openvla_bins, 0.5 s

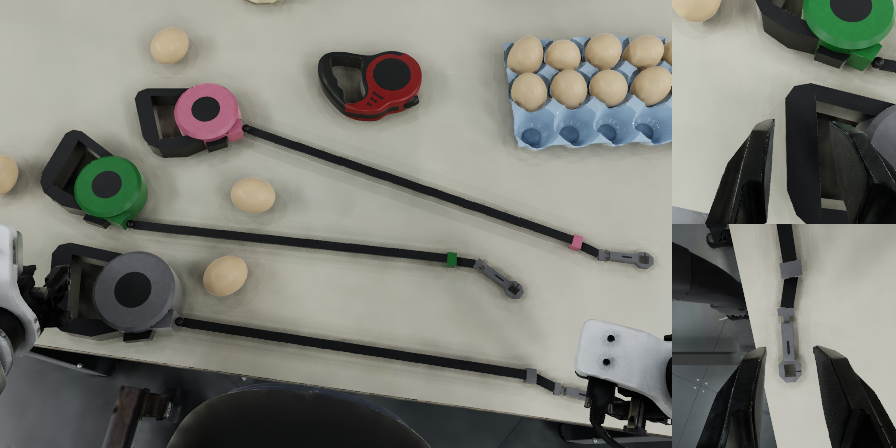R 256 160 610, -32 27 91, 33 -87 37, 27. L -295 47 644, -2 -41 91, 100 -3 1, 32. Camera 685, 0 -34 -94

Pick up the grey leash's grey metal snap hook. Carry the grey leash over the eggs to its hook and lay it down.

129 133 144 126 129 129 69 128 135 144 128 127 128 96
